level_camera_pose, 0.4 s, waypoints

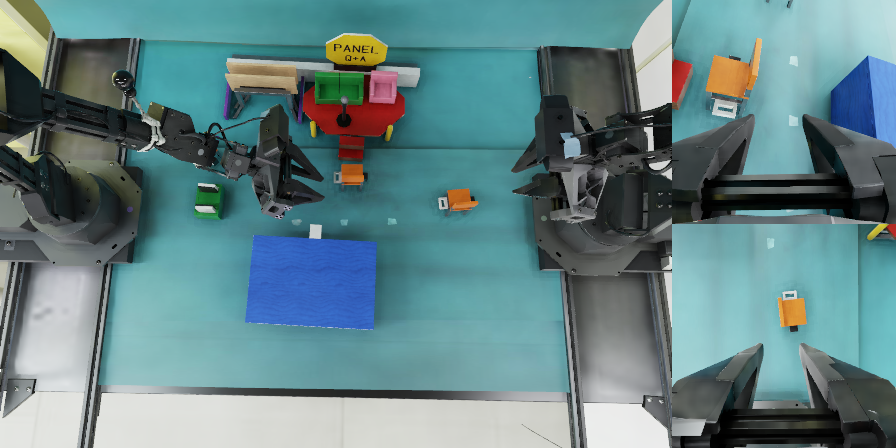R 275 648 217, -48 88 2, 3 -1 100, 27. L -30 779 247, 85 50 -12, 5 -32 -95, 36. Camera 869, 0 97 22, 100 0 0
R569662304452588502503499600027 L493695312585550488505468405036

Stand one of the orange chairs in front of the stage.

L495693316586551498499499400035
